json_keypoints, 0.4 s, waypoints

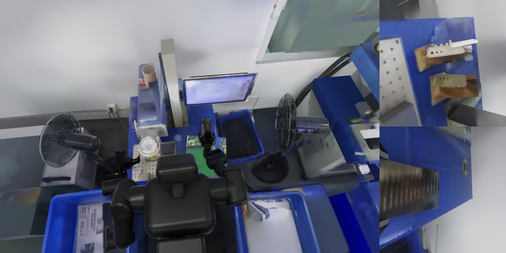R 508 -205 9, 89 -10 -44, -11 -99 0, 71. L 361 319 104, 79 -24 -57, -28 -96 2, 107. Camera -145 -48 1384, 46 -3 -89, -10 -100 -2
{"right": {"points": [400.9, -193.2, 61.8, 513.1, -160.2, 9.1, 502.8, -250.7, 9.0]}, "left": {"points": [266.4, 347.2, 173.0, 343.1, 258.1, 105.3, 378.2, 379.7, 103.4]}}

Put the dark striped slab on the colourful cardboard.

{"right": {"points": [380.9, -191.6, 61.7, 490.8, -178.9, 9.0, 485.3, -228.2, 9.1]}}
